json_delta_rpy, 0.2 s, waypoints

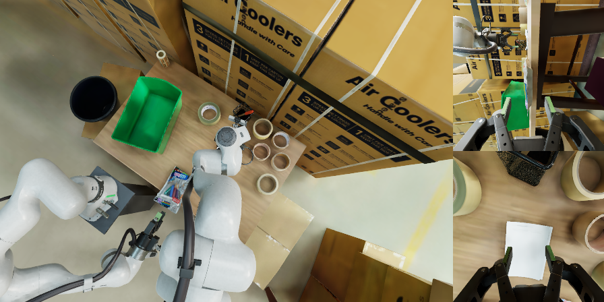R 534 -94 68, 13 3 -99, 26 -96 0, 60. L 74 -5 9, 100 8 -1, -1 0 -100, 61. Camera 329 -215 1201, 15 10 -98, 57 -82 0

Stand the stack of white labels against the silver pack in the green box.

{"right": {"rotation": {"roll": 0.2, "pitch": 0.6, "yaw": 0.1}}, "left": {"position": {"x": 10.5, "y": 2.1, "z": 0.0}, "rotation": {"roll": 0.0, "pitch": 0.0, "yaw": 0.2}, "grip": 0.58}}
